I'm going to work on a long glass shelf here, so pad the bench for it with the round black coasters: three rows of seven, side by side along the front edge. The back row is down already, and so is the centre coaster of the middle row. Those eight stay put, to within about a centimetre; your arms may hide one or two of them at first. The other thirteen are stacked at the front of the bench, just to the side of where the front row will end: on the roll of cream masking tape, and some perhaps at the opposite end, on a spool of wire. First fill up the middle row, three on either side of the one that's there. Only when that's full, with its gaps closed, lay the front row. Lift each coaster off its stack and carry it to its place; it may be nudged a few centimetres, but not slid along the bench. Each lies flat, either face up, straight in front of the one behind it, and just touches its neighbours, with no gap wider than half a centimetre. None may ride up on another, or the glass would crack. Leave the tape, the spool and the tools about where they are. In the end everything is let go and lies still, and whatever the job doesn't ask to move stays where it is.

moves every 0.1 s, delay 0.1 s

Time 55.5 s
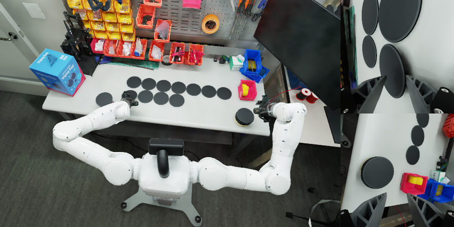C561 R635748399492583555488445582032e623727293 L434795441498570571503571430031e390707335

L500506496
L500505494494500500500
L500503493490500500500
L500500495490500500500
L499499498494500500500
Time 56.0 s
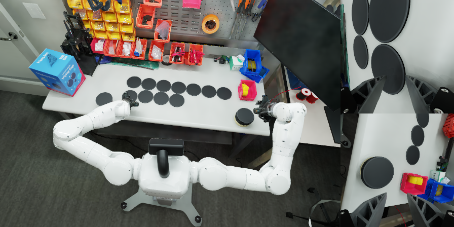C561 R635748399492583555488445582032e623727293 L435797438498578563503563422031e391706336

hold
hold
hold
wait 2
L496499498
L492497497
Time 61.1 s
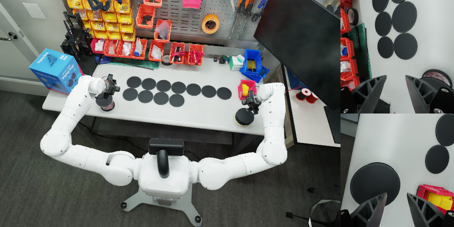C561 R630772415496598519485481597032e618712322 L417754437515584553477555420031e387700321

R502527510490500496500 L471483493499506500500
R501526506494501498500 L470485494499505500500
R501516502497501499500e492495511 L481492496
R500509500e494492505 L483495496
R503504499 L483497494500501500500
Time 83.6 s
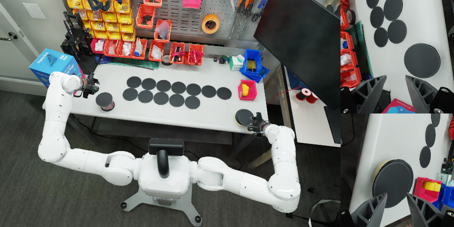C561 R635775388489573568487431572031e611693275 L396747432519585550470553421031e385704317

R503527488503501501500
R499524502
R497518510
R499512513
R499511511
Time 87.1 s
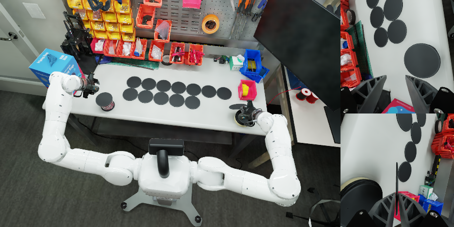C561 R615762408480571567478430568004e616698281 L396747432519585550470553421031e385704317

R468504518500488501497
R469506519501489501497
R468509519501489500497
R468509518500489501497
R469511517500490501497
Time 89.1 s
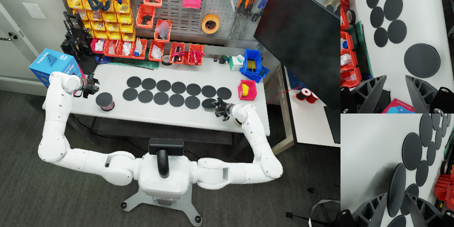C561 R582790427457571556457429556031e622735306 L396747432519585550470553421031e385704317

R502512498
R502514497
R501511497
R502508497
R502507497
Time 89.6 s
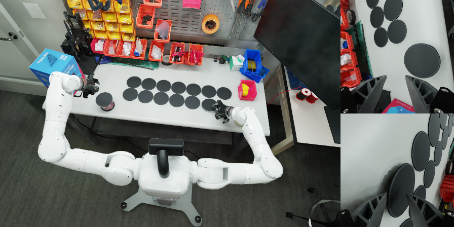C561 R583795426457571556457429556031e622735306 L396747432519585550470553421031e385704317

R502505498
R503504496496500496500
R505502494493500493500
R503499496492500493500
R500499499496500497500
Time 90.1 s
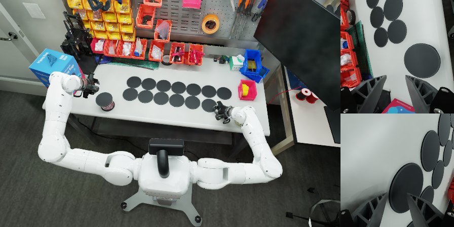C561 R585797423463579549452438562031e622736307 L396747432519585550470553421031e385704317

R499498501
hold
hold
hold
hold
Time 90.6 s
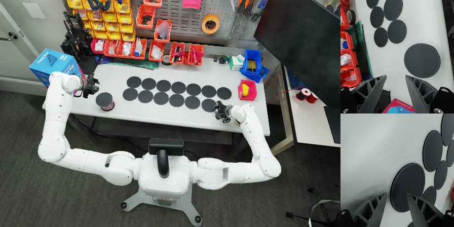C561 R585796423463579549452438562031e622737308 L396747432519585550470553421031e385704317

R502499502
R504497503
R503499504
R499501505
R497502505
R496501505
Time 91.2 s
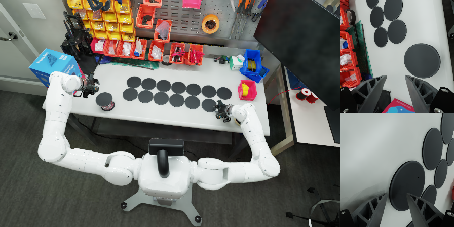C561 R585797425462579549452438562031e621739309 L396747432519585550470553421031e385704317

R496499506
R496499506
R495499506
R496499506
R498499504
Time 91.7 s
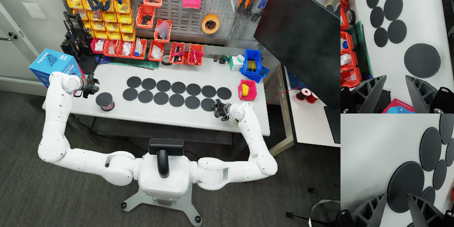C561 R583797427462579549452438562031e620741311 L396747432519585550470553421031e385704317

R500500502
R503496499
R505491496
R507481497
R507474499499501499500
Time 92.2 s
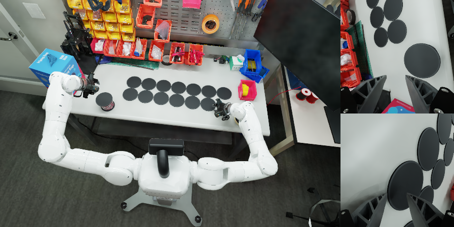C561 R584794426462579548452439563031e620740313 L396747432519585550470553421031e385704317

R521466503495506496500
R535462505491510494500
R538467508490512495500
R534477508490512495500
R533487506488512495500
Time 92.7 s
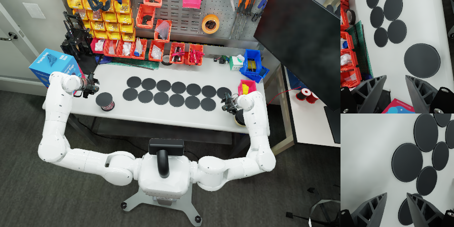C561 R600782425477590538459456580031e618737321 L396747432519585550470553421031e385704317

R533489506488512495500e495468526
R536491505488513494500
R542492503487514492500
R541494502488512492500
R537495502490510493500
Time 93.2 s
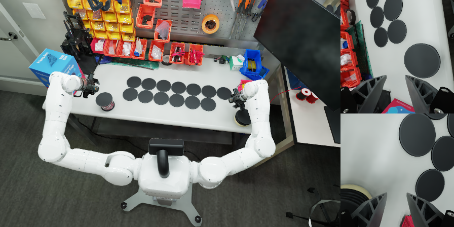C561 R618781426492598518476480595031e614723334 L396747432519585550470553421031e385704317

R529495502493508495500
R522499502495505496500
R517502501496503497500
R514503500497503498500
R511502500498502498500
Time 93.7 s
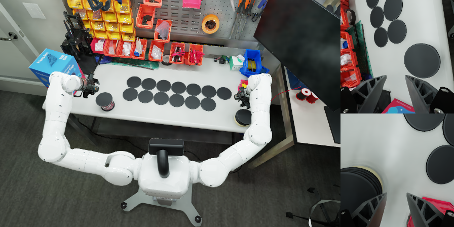C561 R627781426497599511482489598031e609716341 L396747432519585550470553421031e385704317

R508501501498502499500
R507501501
R506500500
R504502500
R502504500499500499500e497492502
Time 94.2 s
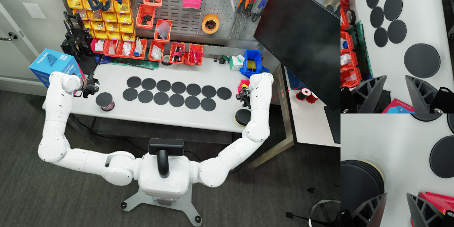C561 R630782426498600509484491598031e607714344 L396747432519585550470553421031e385704317

R502506500e497491502
R505501500
R503499500
R500498501
R500498501
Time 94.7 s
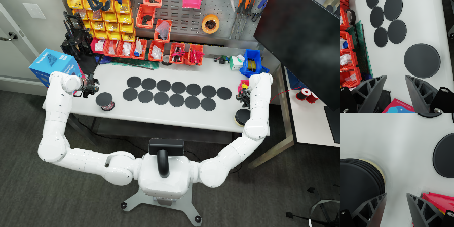C561 R630784426499600508484492598031e606713344 L396747432519585550470553421031e385704317

R500498501
R500498501
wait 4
R499502498
R499505496
R500504494
R502502494
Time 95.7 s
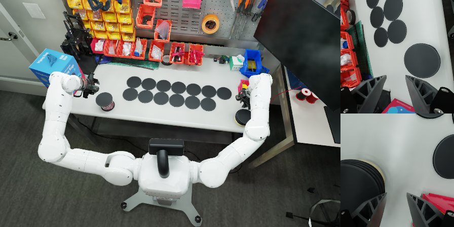C561 R630785425499600508484492598031e608712343 L396747432519585550470553421031e385704317

R502500492
R503500490e508491487
R503500489e508490486
R505500486
R504501487
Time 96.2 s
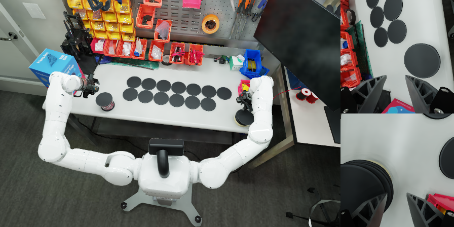C561 R630785420499600508484492598031e611711336 L396747432519585550470553421031e385704317

R503501488
R502494492507501501500
R501486496514501503500e521499458
R502487487514500504500e523505450
R504491475510500502500
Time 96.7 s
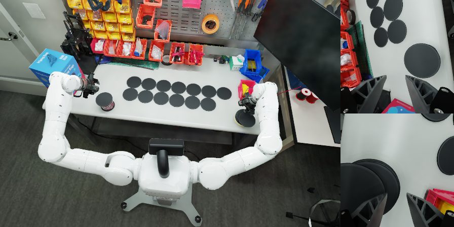C561 R632781416497597522485478596031e618714321 L396747432519585550470553421031e385704317

R505494469512500503500
R503493468516499504500
R503492468519500505500
R502490469521500505500
R503490469521500505500
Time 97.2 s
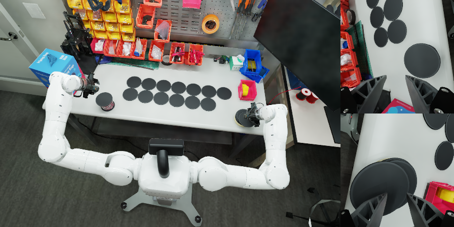C561 R634778400493588547485453587031e621731291 L396747432519585550470553421031e385704317

R504490468520500505500
R506496468517501504500e475532446
R507502468515501503500e473521450
R506517476507501501500
R504526489503502501500
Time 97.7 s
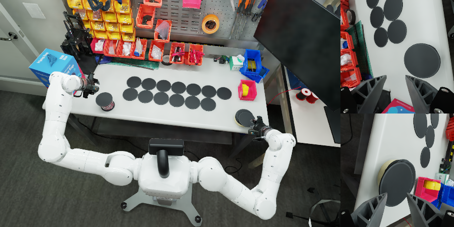C561 R637778386490571569488430571031e611749269 L396747432519585550470553421031e385704317

R497523504
R496518511
R497511513
R498510511
R499505506500500500494
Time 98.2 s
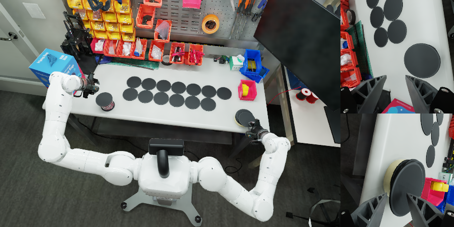C561 R635787390489571570489429570031e610751268 L396747432519585550470553421031e385704317

R500502503500500500494e502495500
R501489501500500500490e504492500
R501479499500500500493
R502471503500500499490
R500470506500500499493
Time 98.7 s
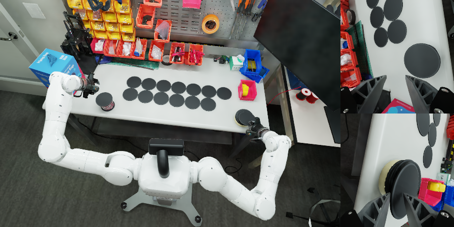C561 R635781391488571570489429570018e612749270 L396747432519585550470553421031e385704317

R499472510500500499491
R499476511500501499494
R499481511501501499487
R499485510501500500490e506488507
R500487506500500500495e505489505
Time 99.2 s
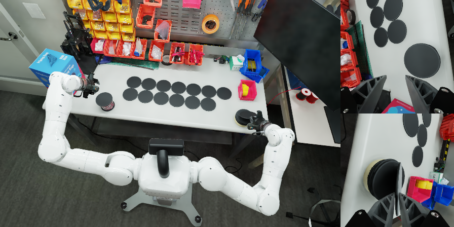C561 R634770396489570570489429569005e615745274 L396747432519585550470553421031e385704317

R502488502
R502483500
R501478500
R501484501
R501493501
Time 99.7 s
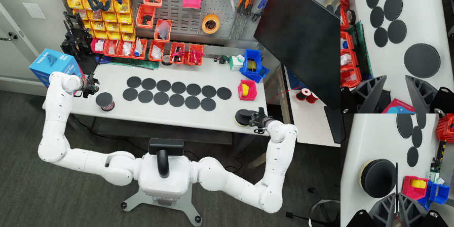C561 R634762396489571570488430570004e617742276 L396747432519585550470553421031e385704317

hold
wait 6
R491500507
R482500515500502500497
R472501522500503500497
R469502523500505500497
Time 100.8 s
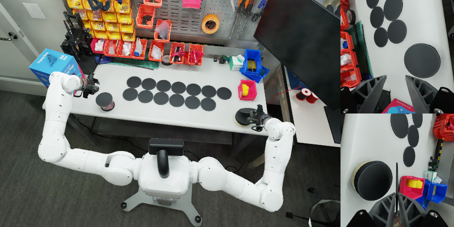C561 R629762401492570571492429570004e618740279 L396747432519585550470553421031e385704317

R471503520500504499497
R471504520499505499497
R470505522499507500497e507481517
R470505521499506499497
R473510518499505499497
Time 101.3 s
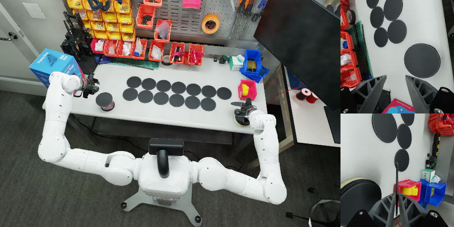C561 R617762413501570571502429570004e621734285 L396747432519585550470553421031e385704317

R474513519500505499497
R477524515499505499497
R480533512499505499497
R485534508498504500497
R485532507
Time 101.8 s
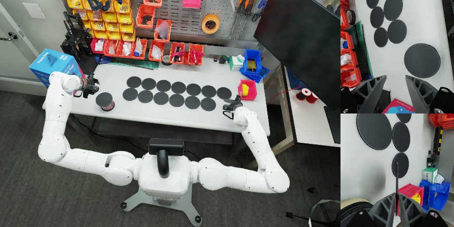C561 R608772421509570571509429569004e623728294 L396747432519585550470553421031e385704317

R486529509
R490524506
R493517503
R497512499500501500514
R498511496500501500509
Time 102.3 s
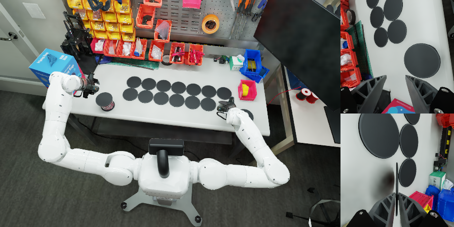C561 R604781424510570571509429569006e623726298 L396747432519585550470553421031e385704317

R498514492499500500515
R498516491499499500509
R499521490499499500516
R498523491499500500512
R498517494499500500507
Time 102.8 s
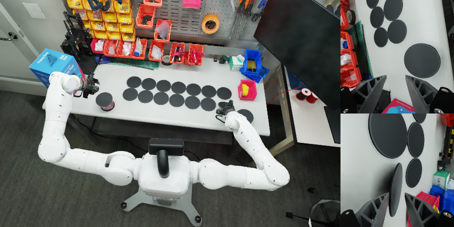C561 R604788420510570570509429570031e623727296 L396747432519585550470553421031e385704317

R498515495
R498515496
R498517494
R498513495
R498510495
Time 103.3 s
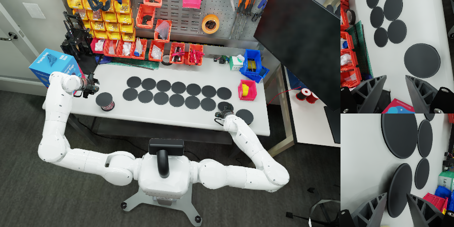C561 R604794419510570570509429570031e623727296 L396747432519585550470553421031e385704317

R498509495
R498508496
R499506494495500500500
R498504492490500501500
R499500494489500501500
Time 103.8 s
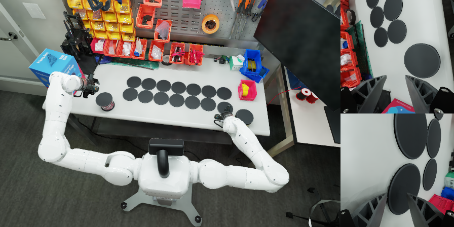C561 R603797416509576565510434575031e623727296 L396747432519585550470553421031e385704317

R500499498494499500500
R499498501
hold
hold
R508498500
R517496499
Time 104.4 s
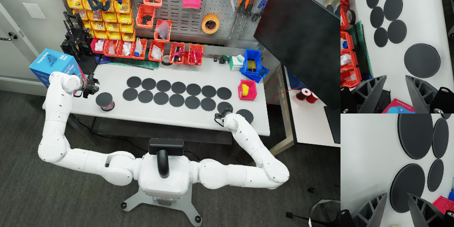C561 R603796415508579561509439579031e623726298 L396747432519585550470553421031e385704317

R522497501
R521499503
R512502503
R504504503
R498504505
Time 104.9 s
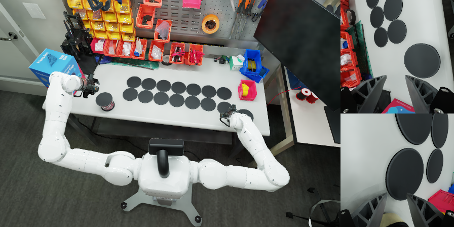C561 R610795416509578561510438578031e623727296 L396747432519585550470553421031e385704317

R498504505
R498503506
R498503505
R498503505
R498503505
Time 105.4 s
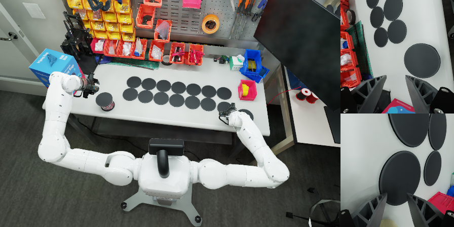C561 R609796420508579561510438578031e623725300 L396747432519585550470553421031e385704317

R498503505
R498503505
R499503503
R500503501
R502499496
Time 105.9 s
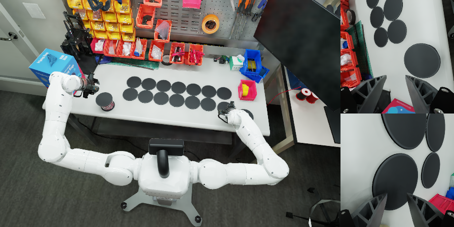C561 R609796422509579561510438578031e623724302 L396747432519585550470553421031e385704317

R503495492
R502486494498499501500
R500478499497498501500
R505470504493496500500
R508469506488494499500
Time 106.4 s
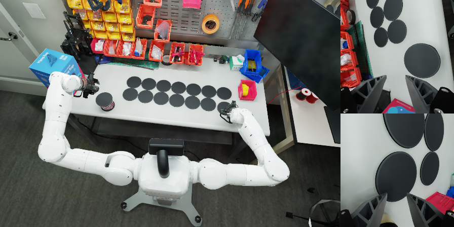C561 R610790419506584555508445583031e623723304 L396747432519585550470553421031e385704317

R517471511486493498500
R522476513484492499500
R528486514483492499500
R529492515485493498500
R520499509490497498500
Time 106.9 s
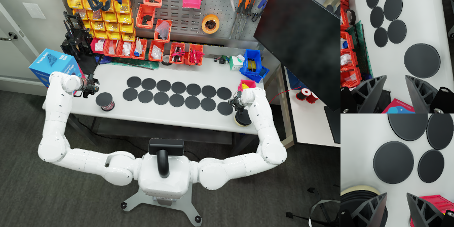C561 R620780423500595530493470595031e619713321 L396747432519585550470553421031e385704317

R516504506492498499500
R515506504491496500500
R516506505491497499500
R513505505493498499500
R508505503495499499500
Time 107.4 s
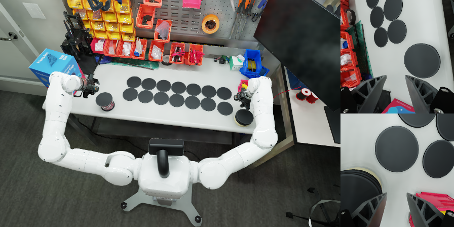C561 R627781426499599517488483598031e612710335 L396747432519585550470553421031e385704317

R506506501496499500500
R504508500496498500500
R505508500496498499500
R504508501496499500500
R504508501496499500500e487498515
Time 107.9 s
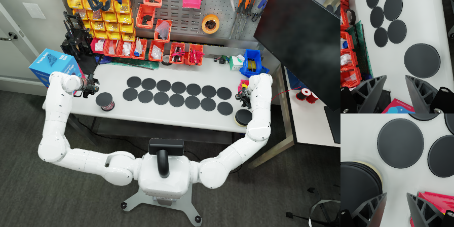C561 R629783427499599511485489598031e607710342 L396747432519585550470553421031e385704317

R503506501e490496510
R505503500
R503500500
R500500500
hold
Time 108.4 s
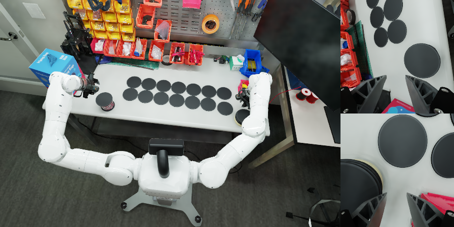C561 R630785427499600508485492598031e606709343 L396747432519585550470553421031e385704317

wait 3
R495492498503500500500
R490483497505501501500
R481483492510501502500
R474489488514502502500
R471501483516502503500
R470508484518501503500
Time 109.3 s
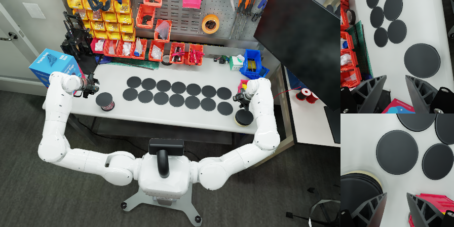C561 R621780424499596528490472596031e616710325 L396747432519585550470553421031e385704317

R473516482519502503500
R476518483518502503500
R484514488510501503500
R490514491507501502500
R495514495508501501500
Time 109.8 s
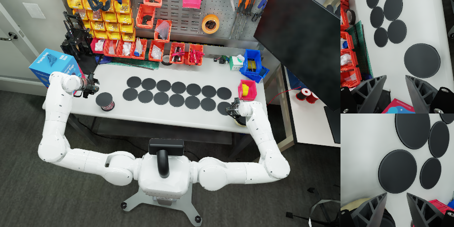C561 R612786419498586552494448585031e623723303 L396747432519585550470553421031e385704317

R494518491507501502500
R495515493505501501500
R497510495
R499508496502500500500
R501508498
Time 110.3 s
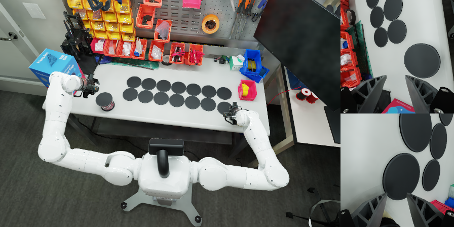C561 R611791417498581559495441580031e623728295 L396747432519585550470553421031e385704317

R500510496501501501500
R500509497
R500509497502500500500
R500508497
R499506497
